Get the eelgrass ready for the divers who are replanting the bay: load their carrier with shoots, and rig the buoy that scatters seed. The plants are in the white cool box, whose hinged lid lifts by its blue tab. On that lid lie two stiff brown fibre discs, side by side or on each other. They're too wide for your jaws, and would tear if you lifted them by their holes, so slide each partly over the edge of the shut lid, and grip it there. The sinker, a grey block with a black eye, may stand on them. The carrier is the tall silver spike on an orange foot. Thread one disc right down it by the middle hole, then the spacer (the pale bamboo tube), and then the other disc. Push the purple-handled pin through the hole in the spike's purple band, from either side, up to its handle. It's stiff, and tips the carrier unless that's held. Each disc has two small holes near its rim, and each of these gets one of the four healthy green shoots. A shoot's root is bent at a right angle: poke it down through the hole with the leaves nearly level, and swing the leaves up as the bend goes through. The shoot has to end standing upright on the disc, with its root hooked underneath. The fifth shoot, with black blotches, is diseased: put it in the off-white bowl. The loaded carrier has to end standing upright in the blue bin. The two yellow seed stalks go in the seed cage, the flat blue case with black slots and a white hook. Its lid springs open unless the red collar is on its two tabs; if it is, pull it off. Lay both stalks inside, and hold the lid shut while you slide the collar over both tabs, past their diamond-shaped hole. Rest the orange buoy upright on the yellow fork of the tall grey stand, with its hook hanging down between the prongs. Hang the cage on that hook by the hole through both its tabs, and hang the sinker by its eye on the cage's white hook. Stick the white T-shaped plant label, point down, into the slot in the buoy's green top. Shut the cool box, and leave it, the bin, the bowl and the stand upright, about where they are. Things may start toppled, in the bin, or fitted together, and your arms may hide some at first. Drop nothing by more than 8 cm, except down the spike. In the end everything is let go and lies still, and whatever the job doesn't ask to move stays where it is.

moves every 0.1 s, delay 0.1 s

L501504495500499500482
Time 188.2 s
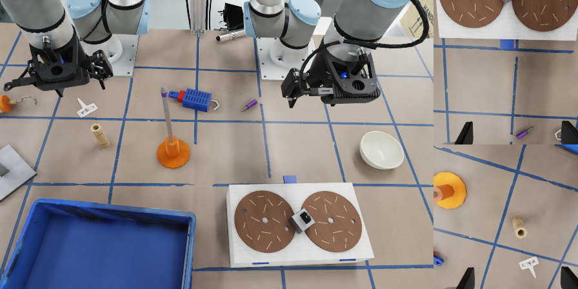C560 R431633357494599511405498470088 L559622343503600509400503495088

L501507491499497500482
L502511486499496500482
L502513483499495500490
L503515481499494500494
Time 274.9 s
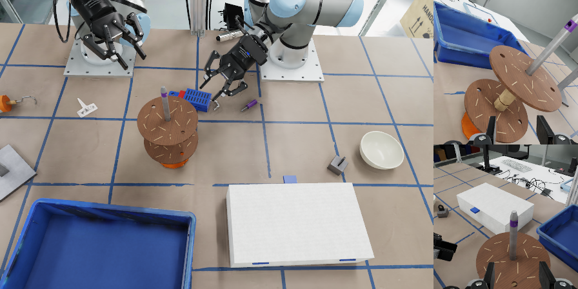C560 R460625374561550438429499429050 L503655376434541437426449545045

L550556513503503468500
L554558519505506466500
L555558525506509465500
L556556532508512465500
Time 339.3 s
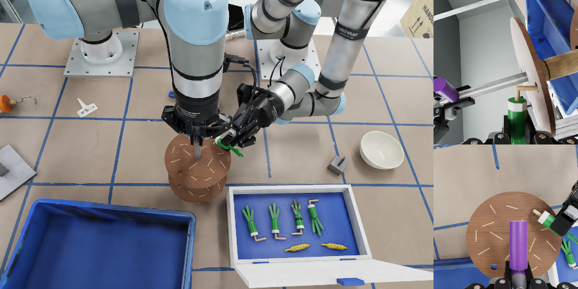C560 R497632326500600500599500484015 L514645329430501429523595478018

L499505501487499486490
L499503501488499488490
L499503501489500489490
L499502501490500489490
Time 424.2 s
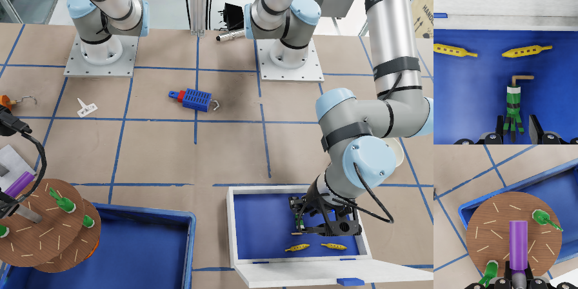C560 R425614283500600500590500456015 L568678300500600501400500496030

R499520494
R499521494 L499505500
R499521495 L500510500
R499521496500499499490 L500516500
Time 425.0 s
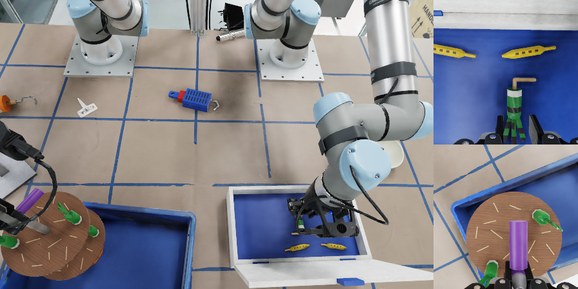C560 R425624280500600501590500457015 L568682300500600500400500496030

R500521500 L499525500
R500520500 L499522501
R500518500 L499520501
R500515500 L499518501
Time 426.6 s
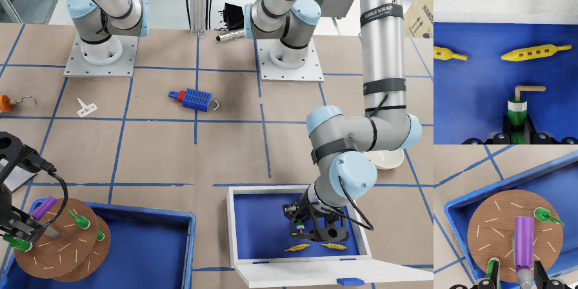C560 R425633280501600500590500457040 L568692300500600500400500496018

L500501501
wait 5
R500495500 L500495501
R500489500 L500489501
R500489499 L500489501
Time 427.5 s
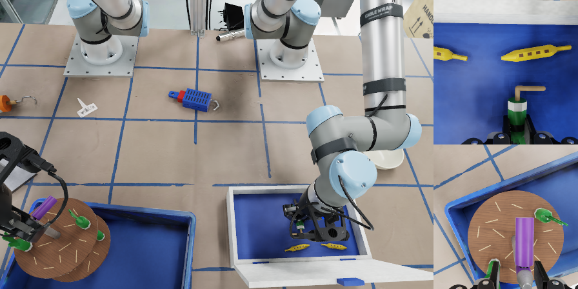C560 R425633280501600501590500457040 L568692300500600500400500496018

R500484499 L500483500
R500481499 L500479499
R500484500 L500483499
R500482500 L500481499
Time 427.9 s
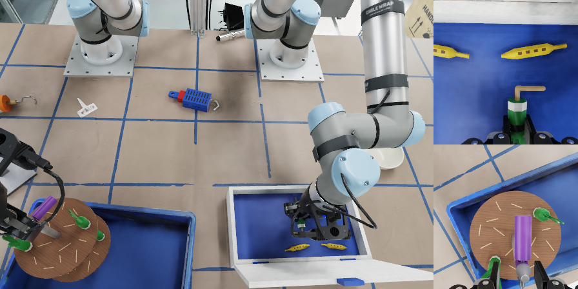C560 R425630280501600501590500457040 L568689300500600500400500496018

R500480500 L500479500
R500484500 L500483500
R500482499499500500538 L500481500
R500481499499500500538 L500479500
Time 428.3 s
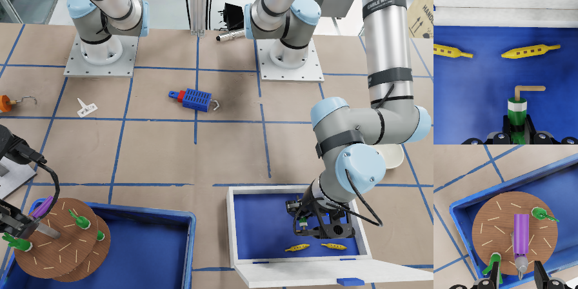C560 R425626280501600501590500457040 L568684300500600500400500496018

R500484499499500500538 L500483500
R500482500500500500538 L500481500
R500480500500500500530 L500479500
R500484500500500500516 L500483499
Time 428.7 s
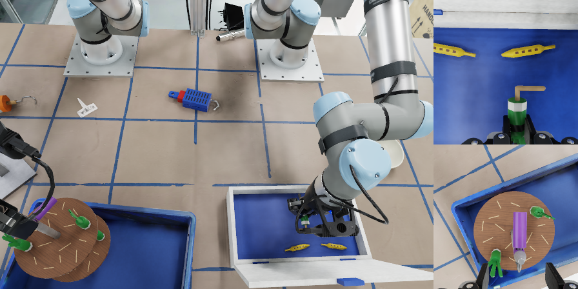C560 R425622280501600501590500457069 L568681300500600500400500496018

R500488500 L500487499
R500492500 L500491499
R500496500 L500495500
R500497500 L500496500
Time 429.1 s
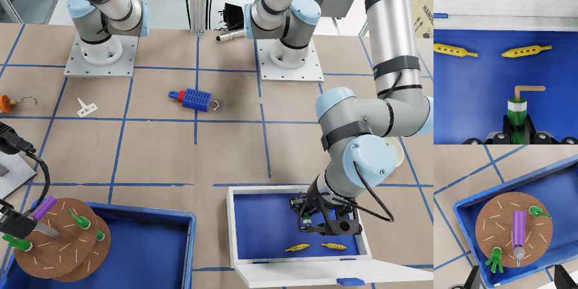C560 R425619280501600501590500457078 L568678300500600500400500496018

L500497500
L500498500
L500498500
L500498500
L500498500
L500498500
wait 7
L512501503500497500490
L544503513500491500490
L589506531500481500490
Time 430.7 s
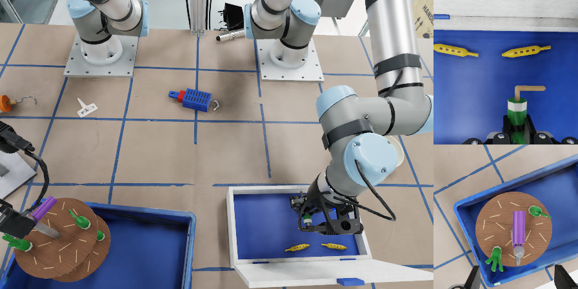C560 R425618280501600501590500457078 L568677300500600500400500495018

L634510555500470500490
L617509551500473500490
L638512574500466500490
L601510560500474500490
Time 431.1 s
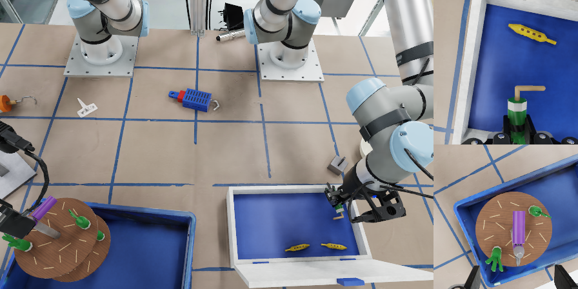C560 R425618280501600501590500457078 L594678309500600500403500476018

L616513583500468500490
L586511566500475500490
L597514588500470500490
L595516601500467500490
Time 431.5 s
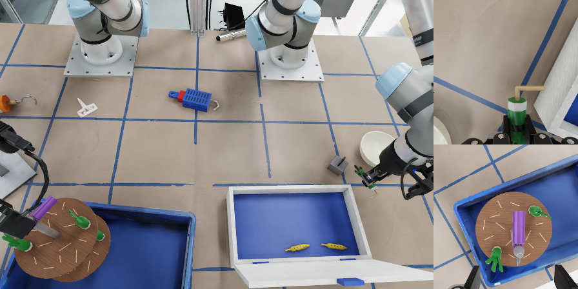C560 R425618280501600501590500457078 L620681325500600500411500454018

L574513584500473501490
L565513585500473501490
L547511568500479501490
L532508549500485500490
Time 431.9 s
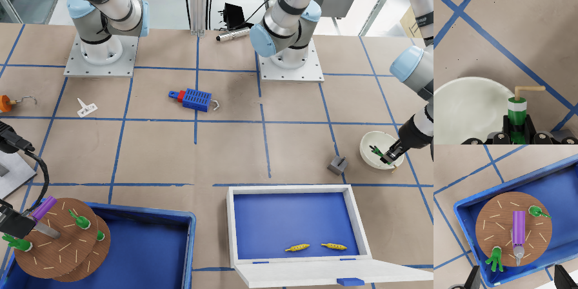C560 R425618280501600501590500457078 L640684346500600500425500434018

L519506531500491500490
L510504517500495500490
L504502509
L502502504
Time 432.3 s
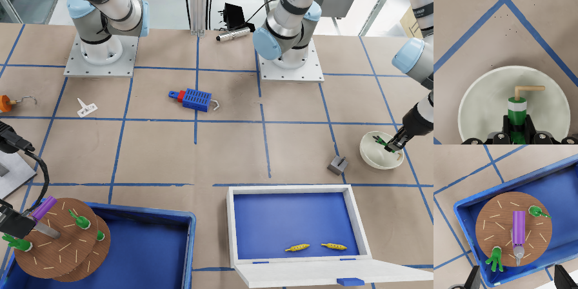C560 R425618280501600501590500457078 L646685355499600500432499427018

L501501502
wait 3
R481505502502502500500
R434515510508506498500
R376526525515512495500
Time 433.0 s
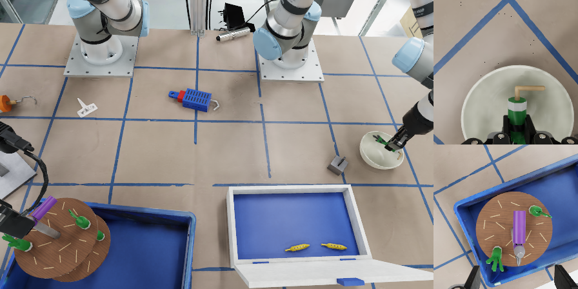C560 R423619280501600501590500456078 L647685355499600500432499427018

R386524524514511495500
R355529541518515492500
R391523534514511493500
R381525545515513491500
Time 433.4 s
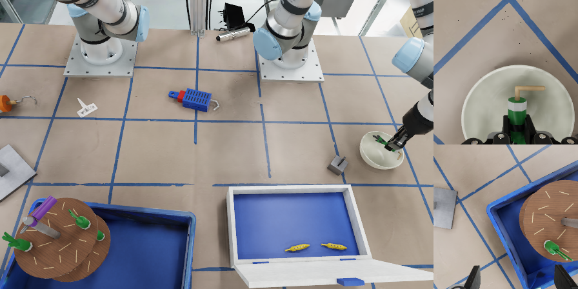C560 R395624287505599512585502448078 L647685355499600500432499427018

R397521543513511491500
R423516534510509493500
R450511524507506495500
R473507514504503497500
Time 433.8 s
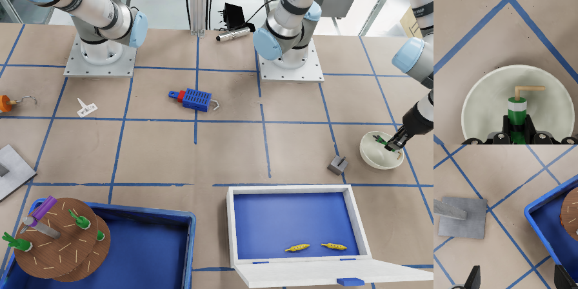C560 R371628296513597522580502441078 L647685355499600500432499427018

R487505507502502498500
R494504503
R497503501
R499502500
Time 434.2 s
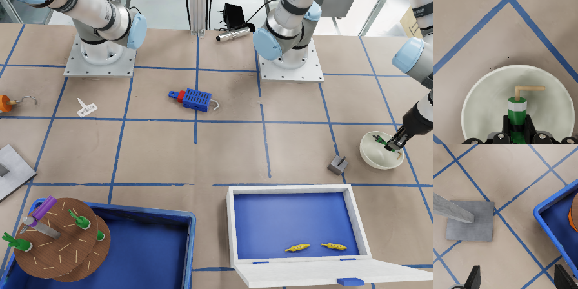C560 R366629299516596523579502439078 L647685355499600500432499427018

R500502500
R500502500
hold
hold
R500502500
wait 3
R497502501
R488505505501502500500
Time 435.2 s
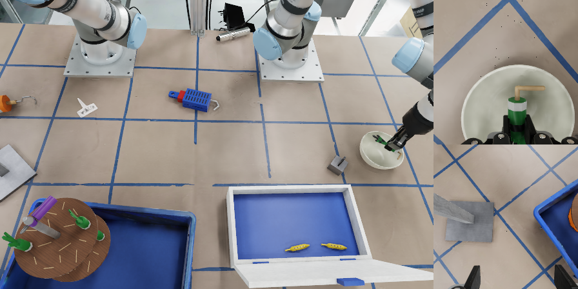C560 R366630299516596524579502439078 L647685355499600500432499427018

R475510512501504500500
R460517522501507499500
R445524534501510499500
R432531547501513498500
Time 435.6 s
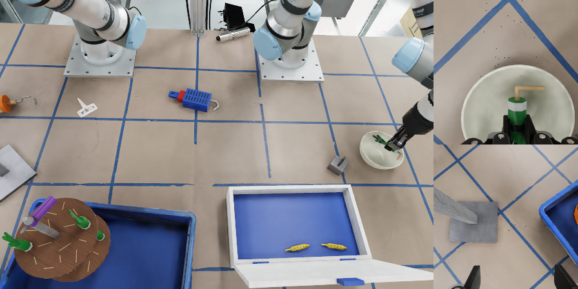C560 R361633302517595524577502436078 L647685355499600500432499427018

R423539560502516498500
R419545574502518497500
R418551588502520497500
R438540572502515498500
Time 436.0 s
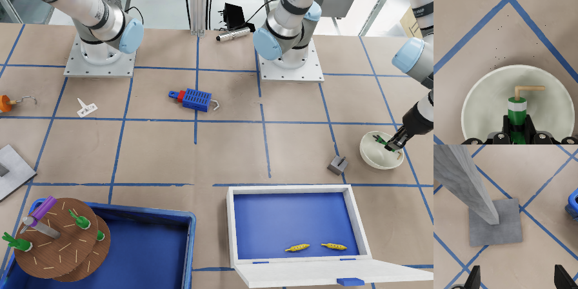C560 R343642315522595523569502427078 L647685355499600500432499427018

R443544581502516498500
R449548590502517497500
R453555604501520497500
R465544585501516497500
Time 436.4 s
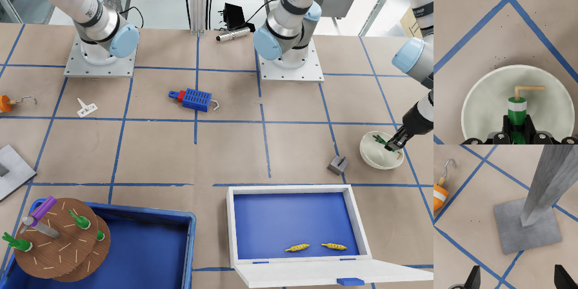C560 R329654335528594522558502418078 L647685355499600500432499427018

R473547591501517497500
R482548595501517497500
R489552602501518497500
R498554605501519497500
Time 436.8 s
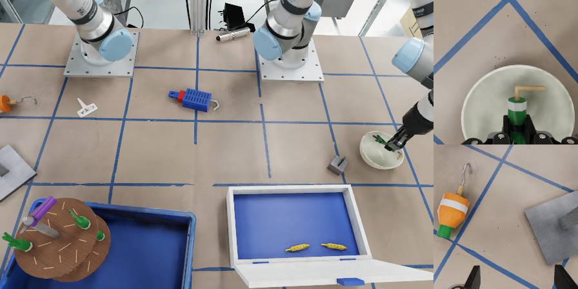C560 R321666358534592518545501411078 L647685355499600500432499427018

R506552600500518497500
R513547591500517497500
R517541577500515497500
R518533562500512498500
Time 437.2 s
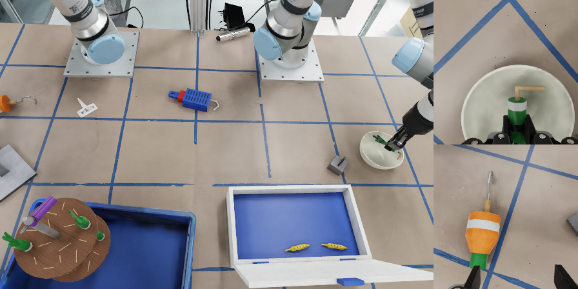C560 R322679382539591513531501405078 L647685355499600500432499427018

R515523544500509499500
R510514528500506499500
R506507515500503500500
R503503508
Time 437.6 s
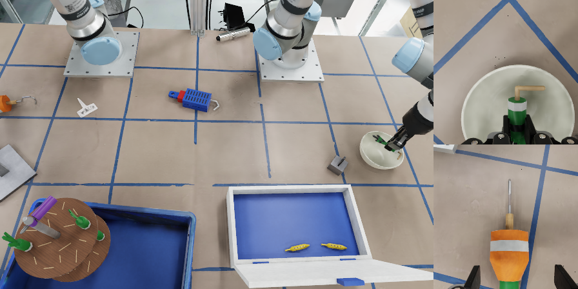C560 R326685394541591510523500403078 L647685355499600500432499427018

R501501503
hold
hold
hold
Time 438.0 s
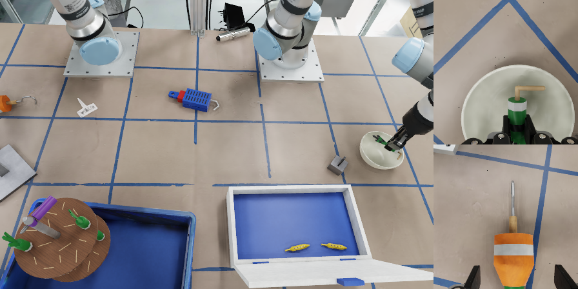C560 R326686395541591510522500403078 L647685355499600500432499427018

R499498500
R499498500
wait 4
R502505501
R504510501
R506515502 L500506501
R509519503 L500511501
R510522503 L499517501
R510523503 L499521502
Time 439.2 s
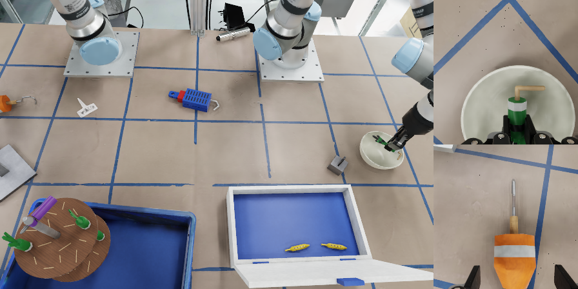C560 R327688396541591510523500403078 L647686355500600500432499427018

R511523503 L499523502
R511523503 L499524502
R510521502 L499523502
R509520502 L500522502
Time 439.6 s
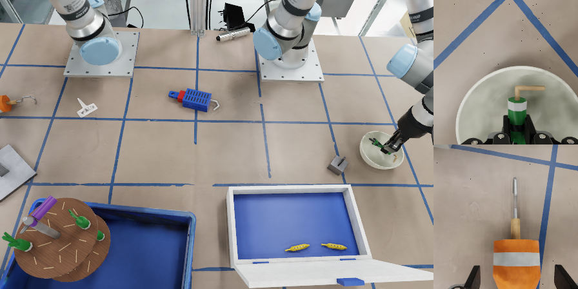C560 R329693396541591510523500403078 L647691356500600500432499427018

R508518501 L500518502
R508516501 L500516502
R506512501 L500511501
R505508500 L500508501
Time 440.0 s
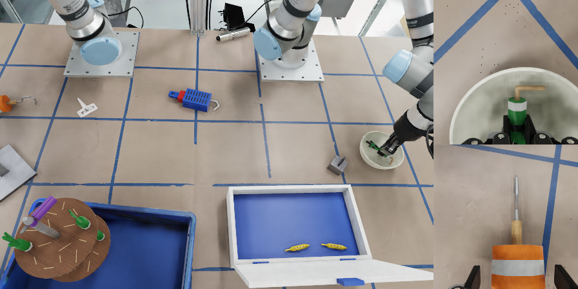C560 R331698397541591510523500403078 L647695356500600500432499427018

R503505500500501499460 L500505501501500500514
R502504500500501499460 L500503501501500500512
R502503500500501499460 L500502501501500500512
R502502500 L500501501501500500512
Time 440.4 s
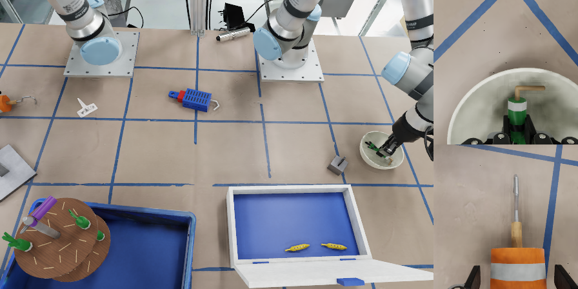C560 R332699397541591510522500403075 L647697356500600500432500427019

R502502500500500500460 L500501500500500500510
R501502500500500500460
R501502500500500500460
R501502500500500500460
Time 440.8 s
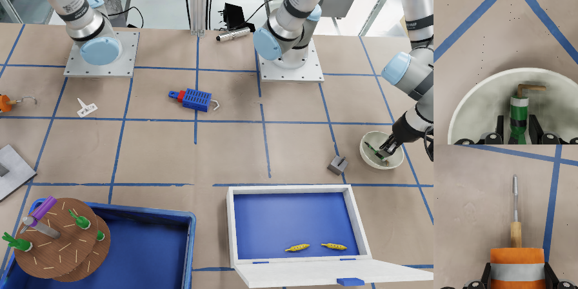C560 R332699397541591509522500402055 L647697356500600500432500427030

R501502500500500500460
R501502500
R501502500
R501502500
R501501500
R501496500 L500494500
R501491500 L500488500
R501487500 L500482500
R501483500 L501476499
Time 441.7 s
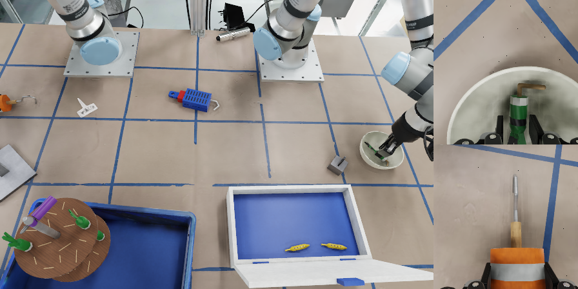C560 R332698397541591509522500402055 L646696356499600500432500427030

R500481500 L501474499
R500480500 L501473500
R500479500 L500473500
R500479500 L500473500
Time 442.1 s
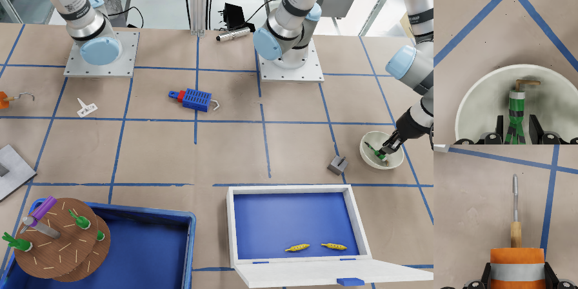C560 R332694397541591509522500403055 L646691356499600500432500427030

R500484500 L500478499500500500470
R500489500 L501482499500500500470
R500494500 L501487499500500500470
R500497500 L501490499
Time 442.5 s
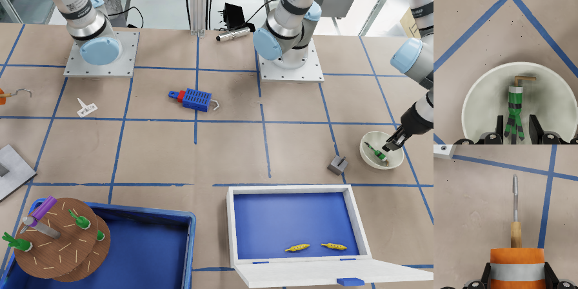C560 R332690397541591509522500402055 L646686356499600500432500427024

L501492499500500500482
L501493499
L500493499
L500494499
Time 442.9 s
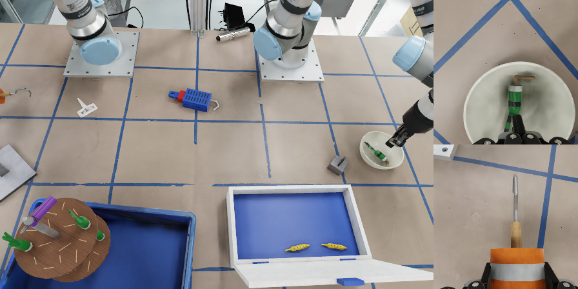C560 R332689397541591509522500403055 L646684356499600501432500427000

L500494500
L500494500
L501493499
L501494499
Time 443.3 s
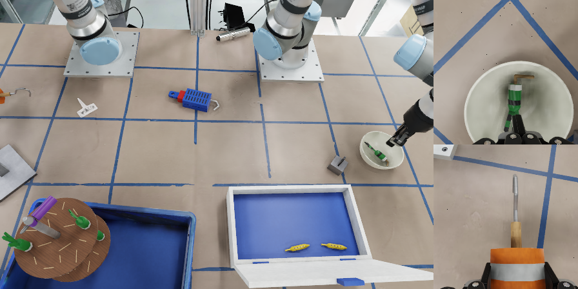C560 R332689397541591509522500403055 L646684356499600501432500427000

L501494499
L501496499
L501496499
L501497499
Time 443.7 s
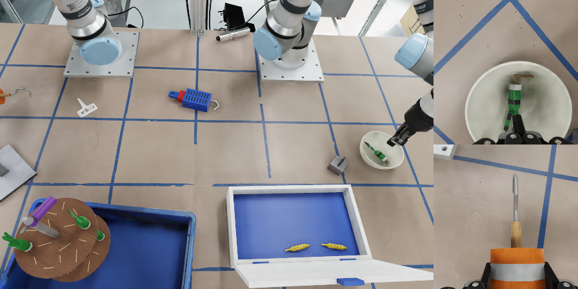C560 R332689397541591509522500403055 L646683356499600501432500427000

L500497500
L500498500
L500498500
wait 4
R500499500
R501496499499496499490
R503491499499492499490
R505484498498486498490
R508477498497480497490
R510470498496474496490
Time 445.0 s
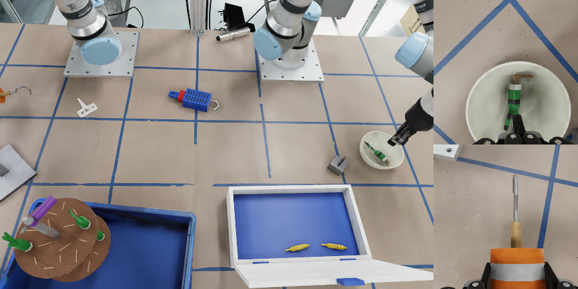C560 R333688397542590511528499404055 L647682356499600500432500427000

R513463499495469495490
R516456499494464494490
R519450500494459492490
R522444501493455490490
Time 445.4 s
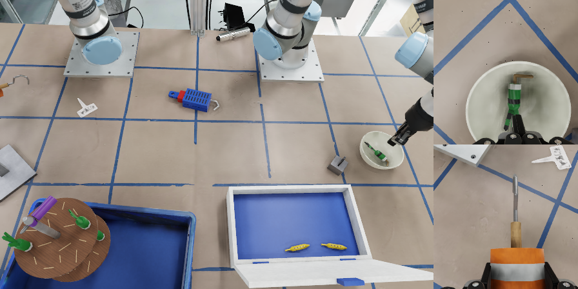C560 R336679396542589518550494413055 L646682356499600500432500427000

R524439502493452489490
R527434504492449487490
R530430506492447485490
R533427508492446484490
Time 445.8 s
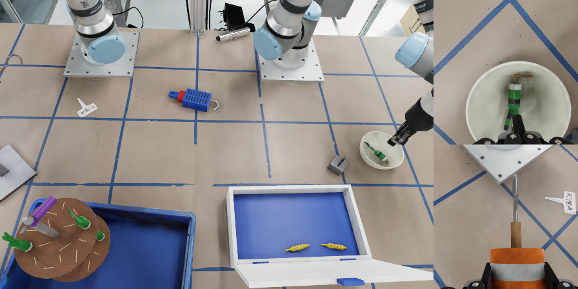C560 R341666397541587529578483439055 L647682356499600500432500427000

R535424511493445482490
R536423513493445481490
R537422516494446480490
R538422519494447478490
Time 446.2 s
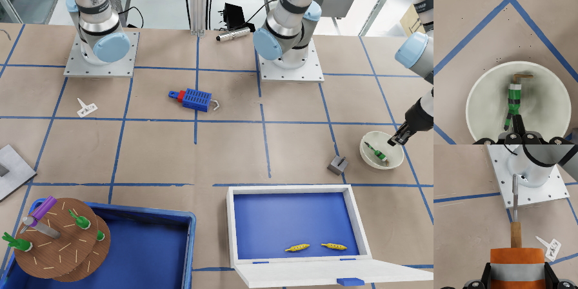C560 R349648399537583541593468481055 L647682356499600500432500427000

R538423521495448478490
R538425523496450477490
R536429525496453478490
R534433525497456478490
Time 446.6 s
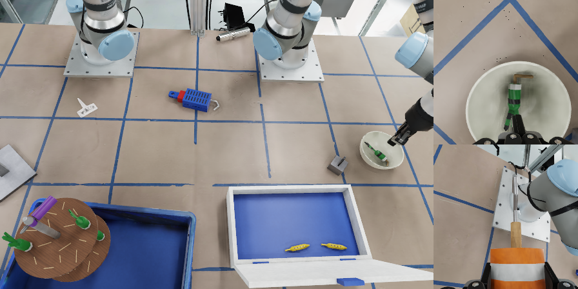C560 R359630403532579552585452522055 L647682356499600500432500427000

R532438525498460480490
R529444524499464481490
R525451523499468483490
R521458520499473485490
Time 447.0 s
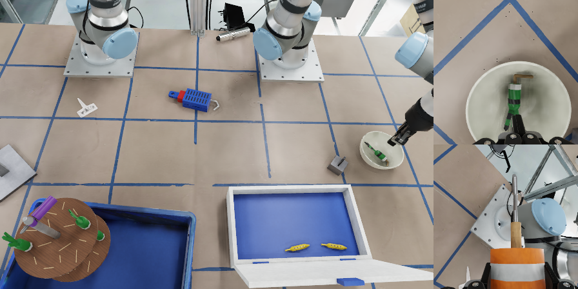C560 R366615409526575560563439549055 L647682356499600500432500427000

R517467517500479488490
R512476512500485492490
R508484508500490495490
R504491505500494497490
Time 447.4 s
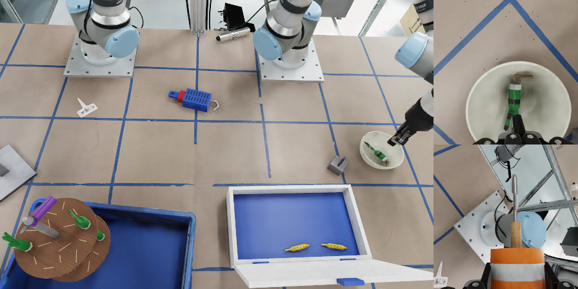C560 R371606413522573565546434559055 L647682356499600500432500427000

R502495503500497499490
R501497501
hold
hold
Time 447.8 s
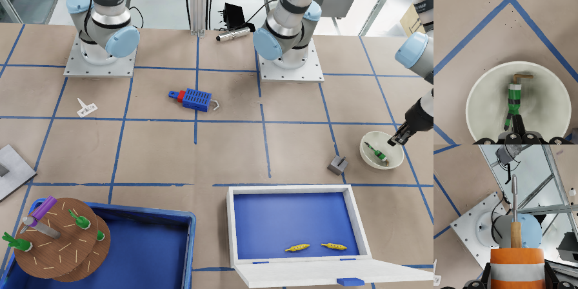C560 R372605414521573566542433561055 L647682356499600500432500427000

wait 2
R500499500500499499490
R499499499500496498490
R499499497500492495490
R499499494500486492490
R498499492500480489490
R498499489501475486490
R498498486502470482490
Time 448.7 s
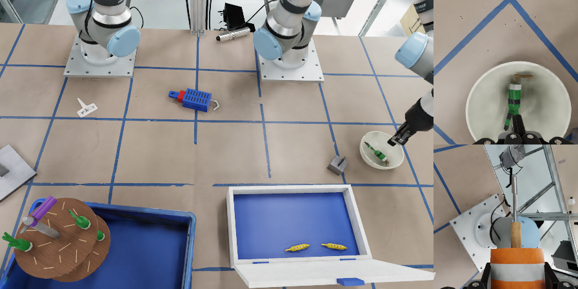C560 R372604413518572567532431565055 L647682356499600500432500427000

R498498483503465479490
R498498480504461476490
R499498477505457474490
R500498475507454471490
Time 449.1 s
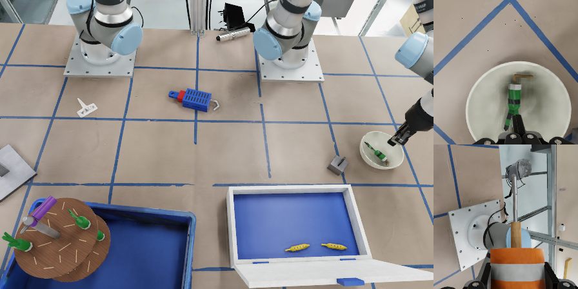C560 R371604409510568572502427568055 L647682356499600500432500427000

R501498472508452469490
R502498469510451468490
R503499467512450466490
R505499465514450466490
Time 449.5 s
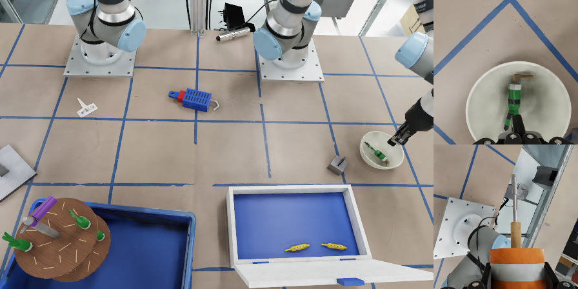C560 R371603403496563577458429556055 L647682356499600500432500427000

R507500463516450465490
R509500462518451466490
R510501461520452466490
R512502461521453467490
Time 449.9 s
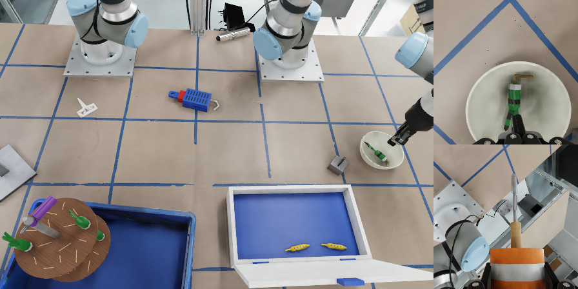C560 R373603394480557580422441523055 L647682356499600500432500427000

R514502461522455469490
R515503462522458470490
R516503463522461473490
R516503466521465475490
